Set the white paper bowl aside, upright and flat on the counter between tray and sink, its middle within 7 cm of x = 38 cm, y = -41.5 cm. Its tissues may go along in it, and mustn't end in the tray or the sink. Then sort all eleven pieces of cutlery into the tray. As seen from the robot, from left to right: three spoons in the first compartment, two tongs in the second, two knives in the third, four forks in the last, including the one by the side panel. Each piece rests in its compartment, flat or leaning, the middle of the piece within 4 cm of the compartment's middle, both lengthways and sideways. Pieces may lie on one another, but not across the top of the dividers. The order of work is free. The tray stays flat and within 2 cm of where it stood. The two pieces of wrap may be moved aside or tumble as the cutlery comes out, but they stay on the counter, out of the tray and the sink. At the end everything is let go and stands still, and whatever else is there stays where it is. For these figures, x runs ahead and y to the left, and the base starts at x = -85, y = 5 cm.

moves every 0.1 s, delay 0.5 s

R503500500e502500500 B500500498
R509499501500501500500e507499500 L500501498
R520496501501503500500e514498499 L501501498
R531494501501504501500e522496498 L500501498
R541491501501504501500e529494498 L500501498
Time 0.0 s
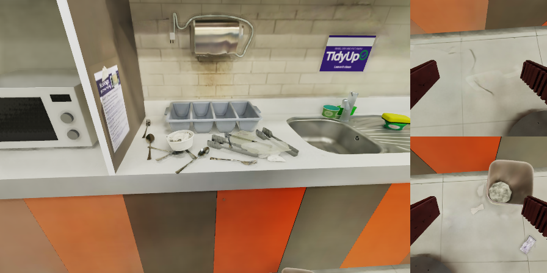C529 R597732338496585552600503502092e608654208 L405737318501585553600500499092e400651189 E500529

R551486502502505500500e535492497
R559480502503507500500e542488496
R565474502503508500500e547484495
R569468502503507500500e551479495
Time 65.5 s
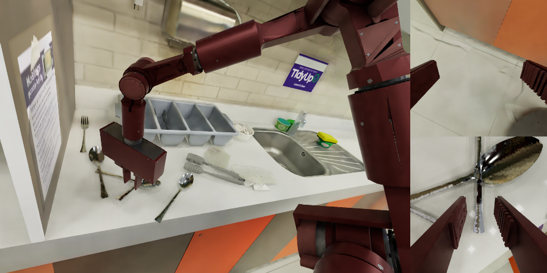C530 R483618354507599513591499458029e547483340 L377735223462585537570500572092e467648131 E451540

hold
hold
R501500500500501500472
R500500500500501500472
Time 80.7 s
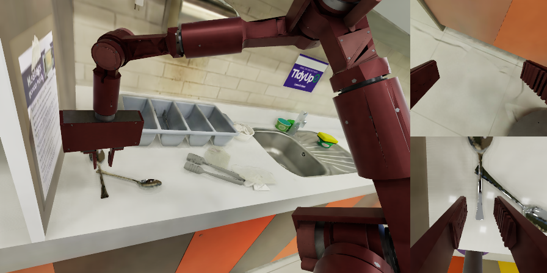C530 R460605355493599512586499552029e545489347 L377735223462585537570500572092e467648131 E451540

R501518500
R501511500
R500505500
hold
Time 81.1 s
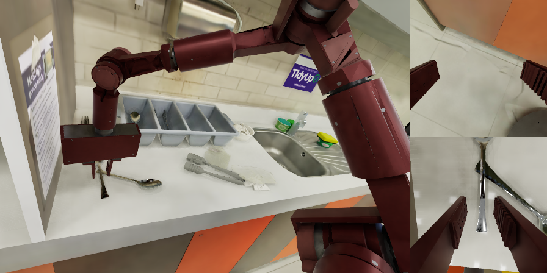C530 R460617355493599512586499551029e541493349 L377735223462585537570500572092e467648131 E451540

hold
hold
R500500500500500500472
R500500500500500500472
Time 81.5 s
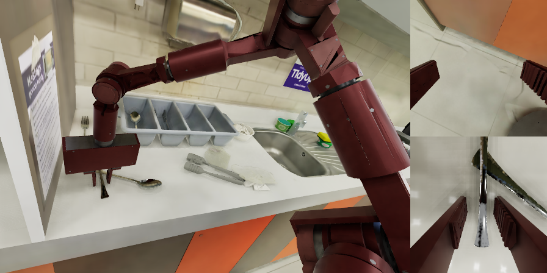C530 R460623355494599512586499551029e539495350 L377735223462585537570500572092e467648131 E451540

R500500500500500500489
R500500500500500500489
R500500500500500500489
hold
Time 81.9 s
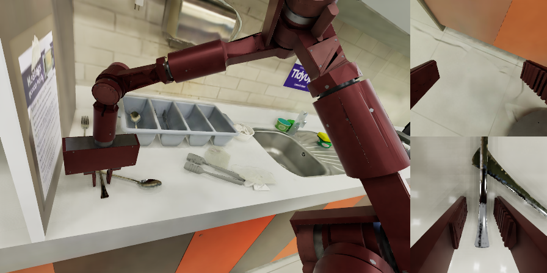C530 R460623355493599512586500551013e539495350 L377735223462585537570500572092e467648131 E451540

R500490500
R500480500
R500468506
R501460511499501500490
R502456524
R503455535499502500490
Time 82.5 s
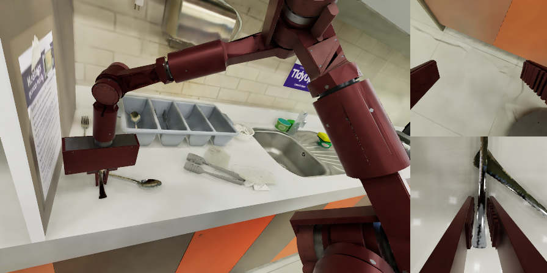C530 R461622355494599512586498551013e540494350 L377735223462585537570500572092e467648131 E451540

R504461545498504499490
R505469550498504499490
R506478554498504500490
R507486557497504499490
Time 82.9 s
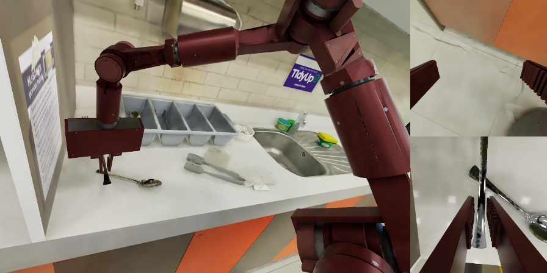C530 R461606360495599511586499551013e545491350 L377735223462585537570500572092e467648131 E451540

R507493559497504499490
R507498559498504499490
R508503559498504499490
R507506559497504499490
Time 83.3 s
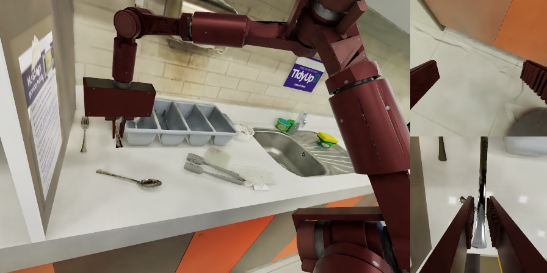C530 R462592382496599509588499547012e550494355 L377735223462585537570500572092e467648131 E451540

R506522547497504499490
R505537537498503499490
R502543518
R500546504
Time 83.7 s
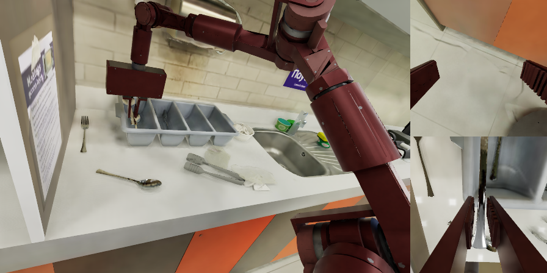C530 R465590408498600506591499542012e546505363 L377735223462585537570500572092e467648131 E451540

R501538500
R501532500
R500523500
R500516500
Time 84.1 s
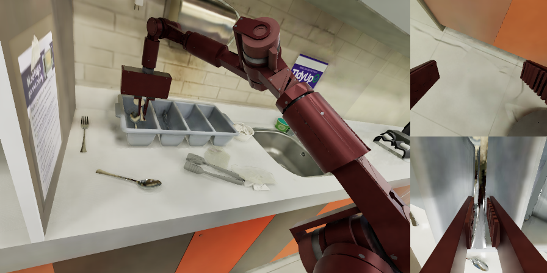C530 R467600424500600503592499538012e540518368 L377735223462585537570500572092e467648131 E451540

R500508500
hold
hold
hold
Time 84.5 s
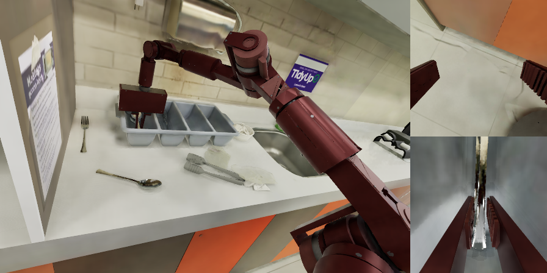C530 R466617424500600502592499539012e540523371 L377735223462585537570500572092e467648131 E451540

R500499500500501501517
R500498500501500501517
R500489500501500500506
R500481500
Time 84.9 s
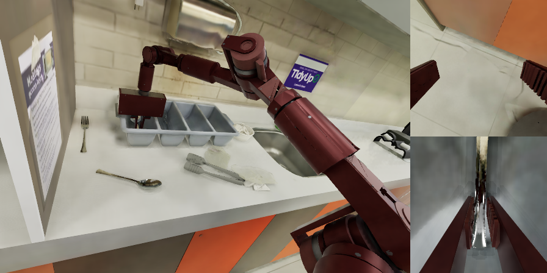C530 R466618424499600503592499538012e540524371 L377735223462585537570500572092e467648131 E451540

R500469500
R499459500
R501456486500493501500
R504457471501486501500
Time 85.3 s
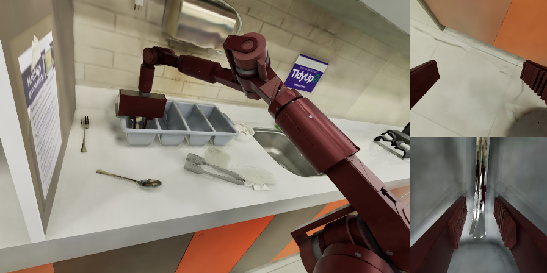C530 R467618423500600503592499538029e540523371 L377735223462585537570500572092e467648131 E451540

R507474457502479501500
R509491446502474502500
R511501443502474502500
R511507443502474502500
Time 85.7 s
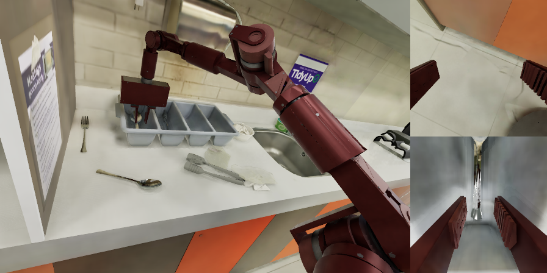C530 R467602422500600503591499542029e543516369 L377735223462585537570500572092e467648131 E451540

R509509445502474503500
R509510445501474503500
R509509451501477503500
R507508457501480503500
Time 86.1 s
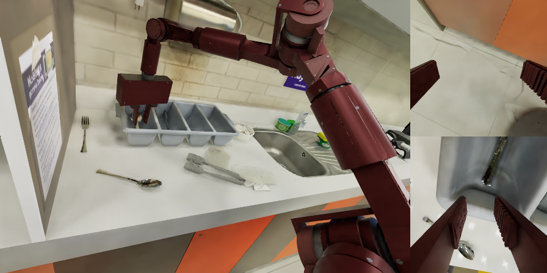C530 R471597400497600505570499572029e556501365 L377735223462585537570500572092e467648131 E451540

R506506464500483502500
R505505470500486501500
R504504478500490501500
R503503484500493501500
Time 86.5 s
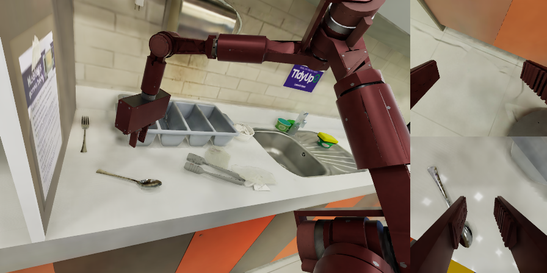C530 R476601379492600504541499591029e566495363 L377735223462585537570500572092e467648131 E451540

R501502492500497501500
R500500498
hold
hold
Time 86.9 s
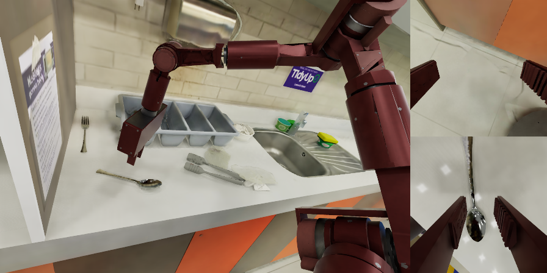C530 R478604364489599502518500598029e571494362 L377735223462585537570500572092e467648131 E451540

hold
R500508500
R499517502
R499526502
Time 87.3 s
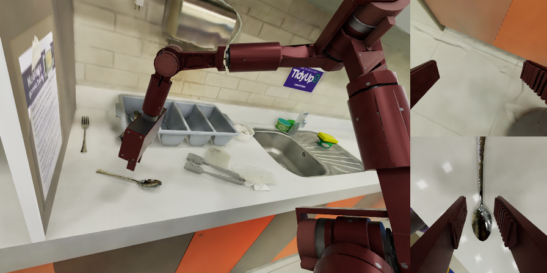C530 R479605361488599502513500599029e571494363 L377735223462585537570500572092e467648131 E451540

R500532502500499500500
R501529502
R501525501
R500518500
R500511499
R500505499
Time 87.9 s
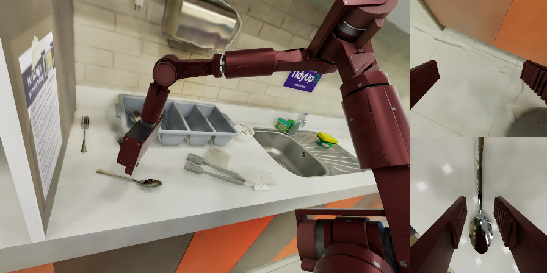C530 R478614362486599502513500599029e569496365 L377735223462585537570500572092e467648131 E451540

hold
hold
hold
R500500500500500500471
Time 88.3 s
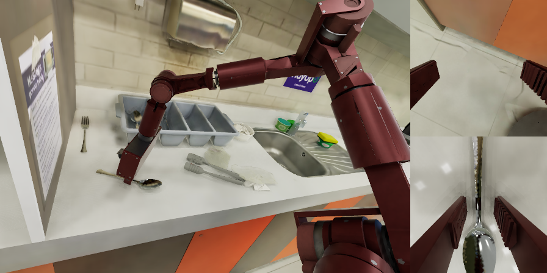C530 R478622363486599501512500599029e566499366 L377735223462585537570500572092e467648131 E451540

R500500500500500500471
R500500500500500500494
R500500500500500500495
R500500500500500500495
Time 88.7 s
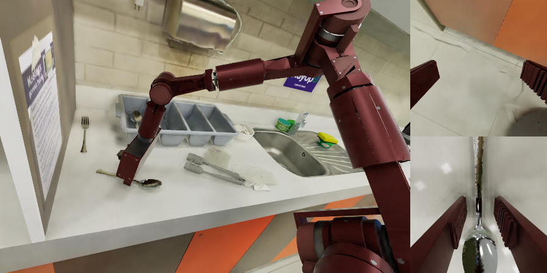C530 R478622362486599501512500599029e566500367 L377735223462585537570500572092e467648131 E451540

R500500500500500500495
R500490500
R500480501
R499468506500503500495
R497461511500505500495
R494457524501510501495
R492456535501515501495
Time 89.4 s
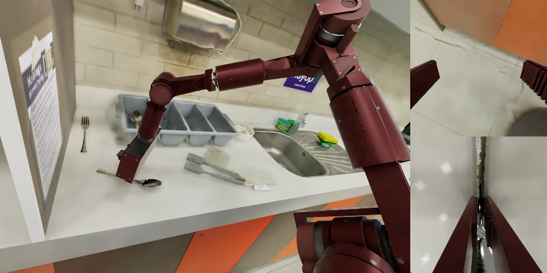C530 R478622362487599502512500599006e567499366 L377735223462585537570500572092e467648131 E451540

R491462543500519502495
R490468548500521502495
R489478553501523501495
R488486556501524501495
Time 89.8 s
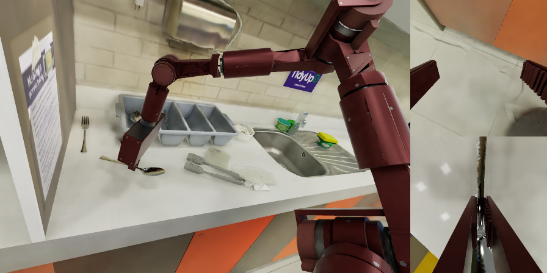C530 R477606368487599503521500598006e569495364 L377735223462585537570500572092e467648131 E451540

R489493557501525501495
R488497558501525501495
R488502558502525501495
R488505558502525501495
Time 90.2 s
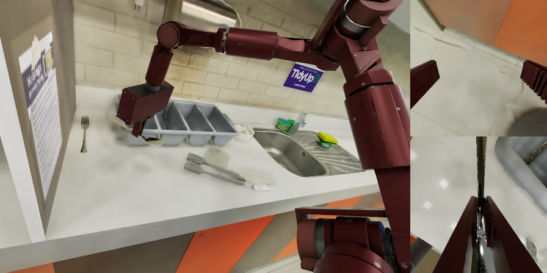C530 R472591389486599508551500586006e567495363 L377735223462585537570500572092e467648131 E451540

R490518548501521500495
R492532539501517500495
R496541520500509500495
R499544504
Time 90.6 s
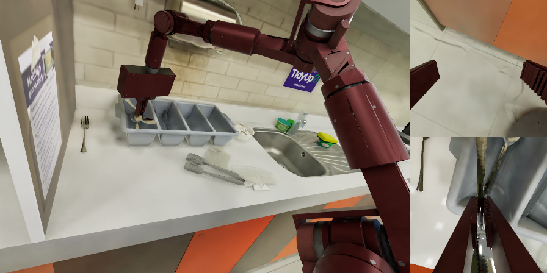C530 R467590415489598516580500559006e556502365 L377735223462585537570500572092e467648131 E451540

R500538500
R500531499
R501522500
R501516500
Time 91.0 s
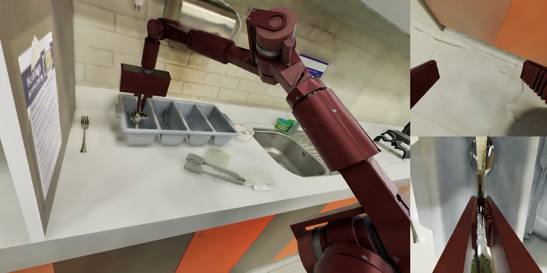C530 R463601432493598519593499538006e544513368 L377735223462585537570500572092e467648131 E451540

R500508500
hold
hold
hold
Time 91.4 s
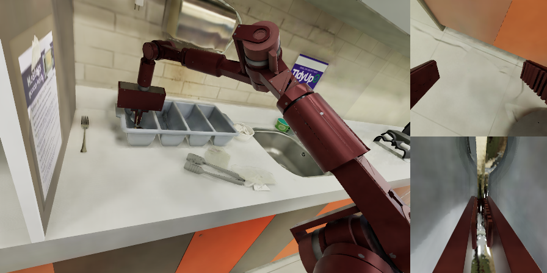C530 R462614431493598519593500538006e542518370 L377735223462585537570500572092e467648131 E451540

hold
R500499500500499500535
R500498500500500500535
R500490500500500500517
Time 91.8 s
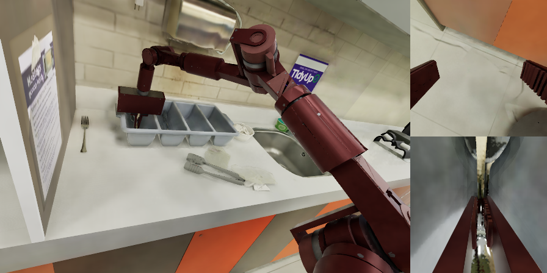C530 R462617431493598518593500538006e542519370 L377735223462585537570500572092e467648131 E451540

R500481500
R500469500
R499460500
R512458493501495501500
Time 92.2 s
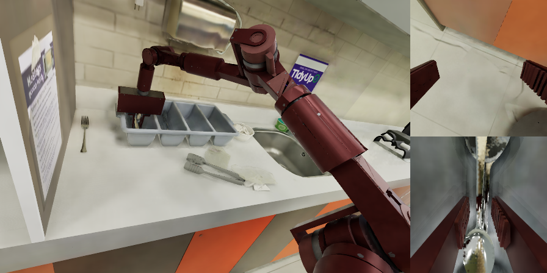C530 R462617431493598518593500538040e542519370 L377735223462585537570500572092e467648131 E451540

R526458486502490501500
R539471479502485502500
R548484476502481502500
R553492473502480501500
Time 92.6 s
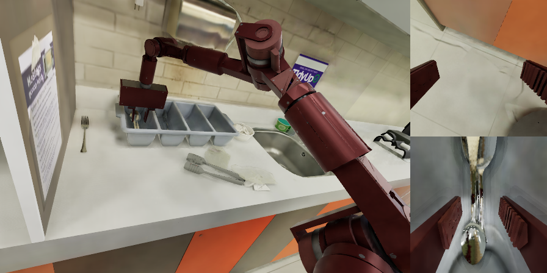C530 R464606432494598519593499538040e547513369 L377735223462585537570500572092e467648131 E451540

R552495474502481502500
R552498473502481503500
R552499473502480503500
R552502473501480503500
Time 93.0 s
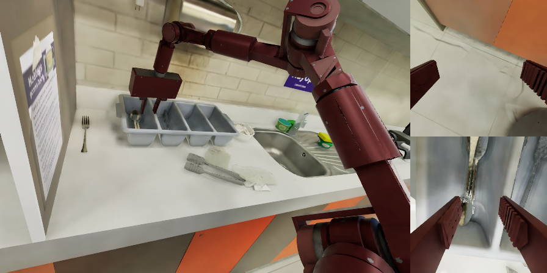C530 R478594422487597519581500558040e566501367 L377735223462585537570500572092e467648131 E451540

R551504473501481503500
R549508473501482503500e567522486
R547512474501482503500
R543513477500484502500
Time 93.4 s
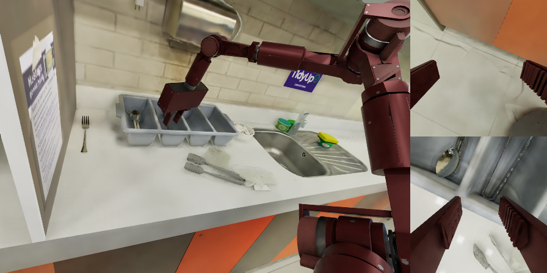C530 R501593411479596516559499580040e598497364 L377735223462585537570500572092e467648131 E451540

R537511480500486502500
R529508484501489502500
R524507487500491502500
R518505491500493502500
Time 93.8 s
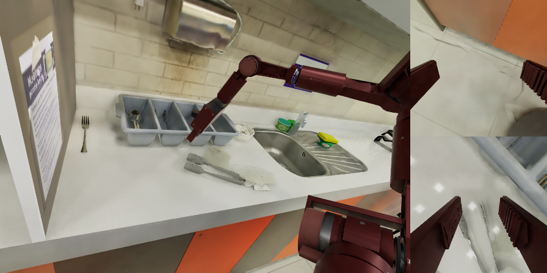C530 R523597400471595511533499594040e626506359 L377735224462585537570500572092e467648131 E451540

R513504493500495501500
R506502496
hold
hold
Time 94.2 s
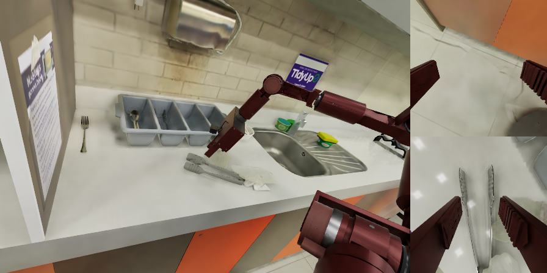C530 R537601393468595505515500599040e644519355 L377735224462585537570500571092e467648131 E451540

hold
R499508501500500500531
R498517502500500500531
R499527501500500500510
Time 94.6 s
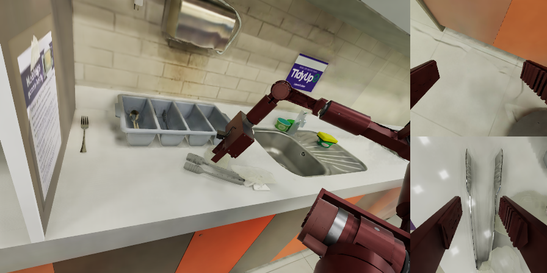C531 R541602391467594504511500599040e650525353 L377735224462585537570500572092e467648131 E451540

R499533501
R499530501
R500526500
R500517500
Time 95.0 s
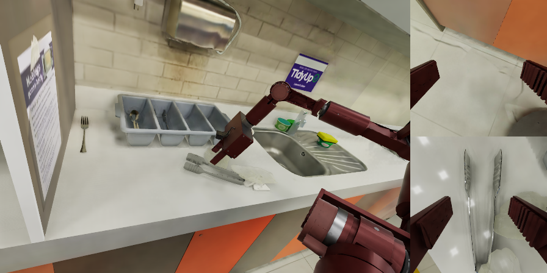C530 R540605391467594504511499599071e649526354 L377735224462585537570500571092e467648131 E451540

R500511500
R500506500
R500502499
hold
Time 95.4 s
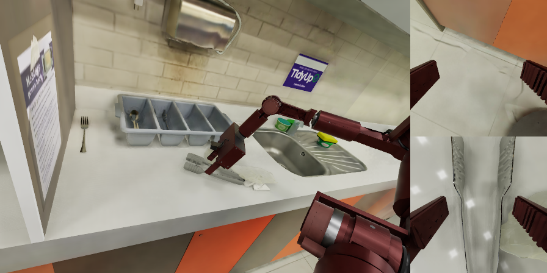C530 R540618392466594504511499599071e648528356 L377735224462585537570500572092e467648131 E451540

hold
hold
R500500500500500500460
R500500500500500500460
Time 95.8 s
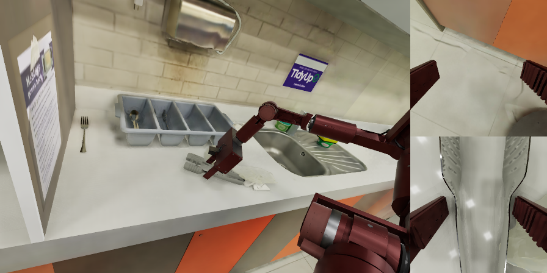C530 R540621392467594504511500599071e648528357 L377735224462585537570500572092e467648131 E451540

R500500500500500500469
R500500500500501500469
R500500500500500500469
hold
hold
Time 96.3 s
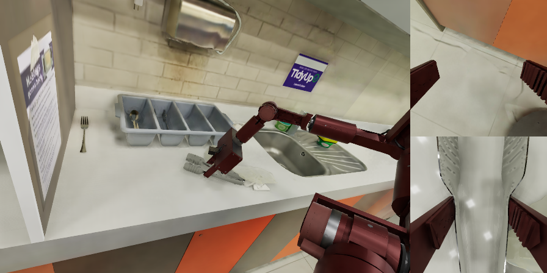C530 R540621392467594504511500599052e648528357 L377735224462585537570500572092e467648131 E451540

hold
R490499497
R481498493
R480491492
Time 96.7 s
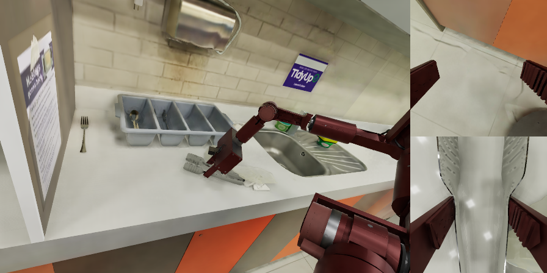C530 R540621392467594504511499599052e648528357 L377735224462585537570500572092e467648131 E451540

R480483493
R486469499500503500490
R491457504500505500490
R484451515500513500490
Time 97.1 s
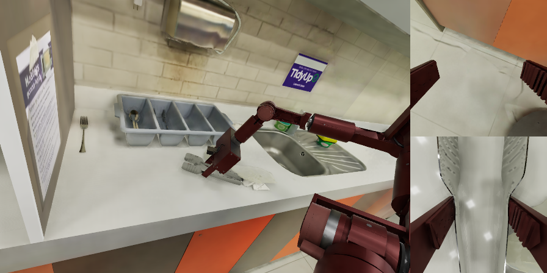C530 R537621391467594504512500599052e646527358 L377735224462585537570500571092e467648131 E451540

R477450523501522500490
R471463535501523500490
R468476544500523500490
R467487548500522499490
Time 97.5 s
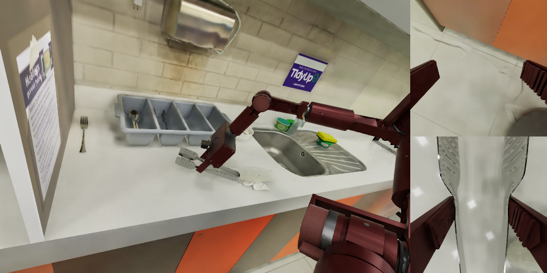C530 R530609389467594505515500599052e637516359 L377735224462585537570500572092e467648131 E451540

R467494551501521499490
R468499551500520499490
R468501551500519499490
R467503552500519500490
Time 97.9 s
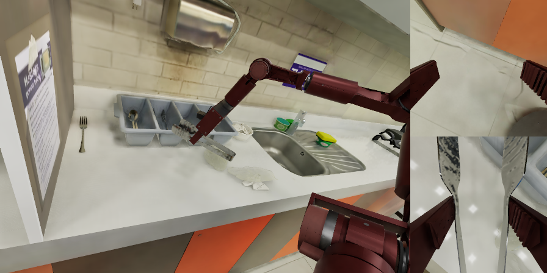C530 R518592404471594516550500587052e623504360 L377735224462585537570500572092e467648131 E451540

R467503552500519500490
R469509550500519499490
R469515547500518499490
R480529530500511500490
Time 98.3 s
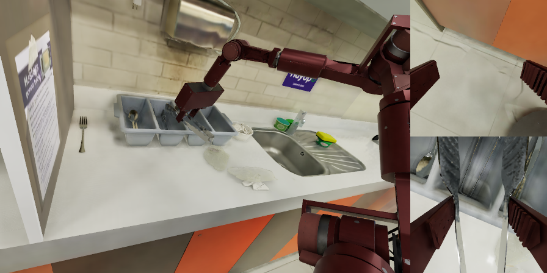C530 R504590427478594526575499567052e598498365 L377735223462585537570500572092e467648131 E451540

R491542512500505500490
R497539505
R500534501
R501524500
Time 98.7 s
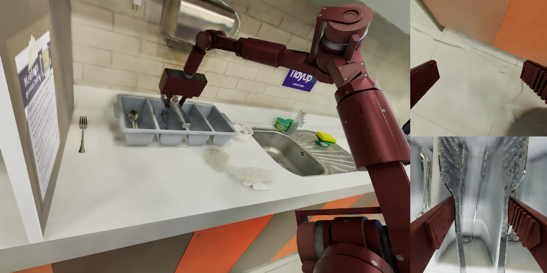C530 R490592449486594531591499542052e574503371 L377735223462585537570500572092e467648131 E451540

R500516499
R500508500
R500500500500500500490
R500500500
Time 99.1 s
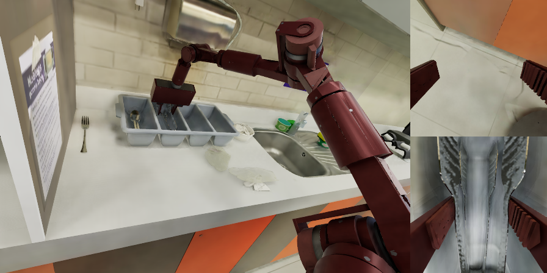C530 R486608452487594531592500538052e565511374 L377735223462585537570500572092e467648131 E451540

R502501499
R501496500
hold
hold
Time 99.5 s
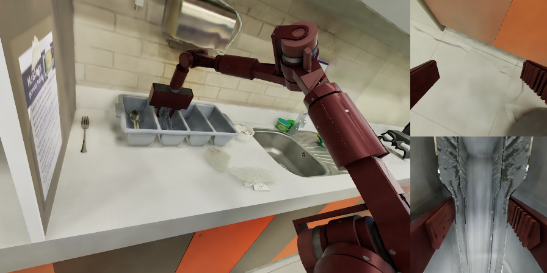C530 R485610452486594532593501538052e564512375 L377735224462585537570500572092e467648131 E451540

hold
R501500500499500499514
R501499500500500499511
R499489500
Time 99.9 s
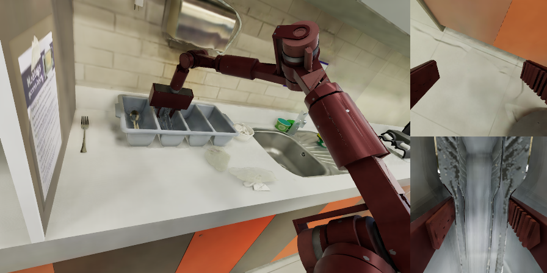C530 R485610452486594532593501538052e565512375 L377735223462585537570500572092e467648131 E451540

R499480500
R499466499
R498457497
R483462481503499501500
